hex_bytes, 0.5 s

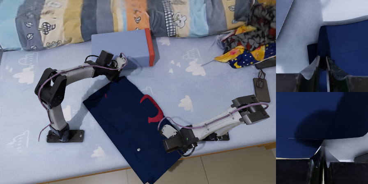R 222 966 150, -2 99 10, 54 -7 84, 0. L -146 935 562, 51 79 33, 57 -2 -82, 10. Camera 983, -2 90 44, 100 2 0

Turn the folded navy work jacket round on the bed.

7B65F37F782F80261DFFF8D98438B27778248AEFFF
